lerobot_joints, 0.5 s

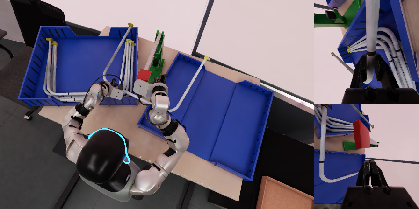R joints -96 -35 34 -4 -30 50 79, 380 4 342, 75 45 -49, 53 5 85, 2. L joints -37 55 -10 -10 36 20 -71, 365 220 134, 67 -9 -74, -74 4 -67, 12. Camera 20 -142 964, 38 14 -92, 43 -90 4
{"right_j1.pos": -95.8, "right_j2.pos": -35.2, "right_j3.pos": 34.1, "right_j4.pos": -4.4, "right_j5.pos": -29.7, "right_j6.pos": 50.1, "right_j7.pos": 78.7, "right_grip.pos": 2, "left_j1.pos": -36.7, "left_j2.pos": 55.3, "left_j3.pos": -10.5, "left_j4.pos": -10.2, "left_j5.pos": 35.8, "left_j6.pos": 20.2, "left_j7.pos": -71.1, "left_grip.pos": 15}

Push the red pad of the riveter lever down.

{"right_j1.pos": -105.5, "right_j2.pos": -26.4, "right_j3.pos": 40.4, "right_j4.pos": 5.2, "right_j5.pos": -24.8, "right_j6.pos": 53.1, "right_j7.pos": 73.2, "right_grip.pos": 0, "left_j1.pos": 1.8, "left_j2.pos": 67.4, "left_j3.pos": 27.4, "left_j4.pos": -14.4, "left_j5.pos": 18.2, "left_j6.pos": 1.8, "left_j7.pos": -67.5, "left_grip.pos": 0}
